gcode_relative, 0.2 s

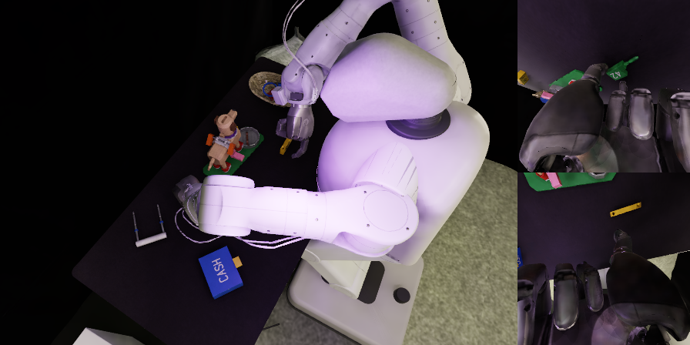R 309 -43 203, 40 5 -92, 54 -82 19, 85, tips -62 -46 201, -61 -149 200, -25 -77 96, -5 -81 91, 14 -87 80. L 521 209 18, 6 -20 -98, 99 9 4, 40, tips -45 71 198, -44 121 198, -22 72 103, -2 75 100, 16 82 87. Camera 62 534 1045, 27 -43 -86, -85 -53 0

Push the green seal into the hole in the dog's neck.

T1 G91 G1 X0.0 Y0.0 Z0.0 A0.0 B0.0 C0.0 S87.3
T2 G91 G1 X0.0 Y0.1 Z0.3 A0.0 B0.0 C0.0 S8.6
T2 M100 (thumb) 7.0 15.6 -6.9
T2 M100 (index) 6.4 -18.3 -6.9
